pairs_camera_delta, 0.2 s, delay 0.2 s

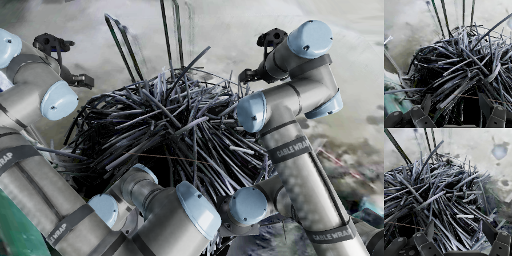R 225 -163 720, -5 5 100, 100 -5 5, 84. L -386 -140 698, -5 4 100, 100 -2 5, 83. Camera 1164, 1 -52 -86

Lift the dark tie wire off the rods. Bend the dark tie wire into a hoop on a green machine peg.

R: position x=-13 y=+21 z=+24 rotation rx=-1.7 ry=+0.0 rz=-5.1 grip=-6 | L: position x=+9 y=+17 z=+27 rotation rx=-2.7 ry=+0.1 rz=+6.5 grip=-6
